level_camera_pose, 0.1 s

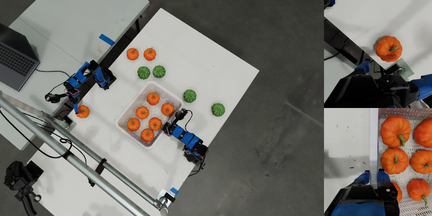R 16 1181 188, -17 98 13, -79 -21 58, 15. L -456 1170 334, -8 99 -11, 20 -9 -98, 96. Camera 1282, 0 97 25, 100 0 0
R504795297483598513421479558015 L386793334492599489520491402096

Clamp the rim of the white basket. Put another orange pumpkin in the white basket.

R505796297483598513421479558000 L385799334493599491518492402096
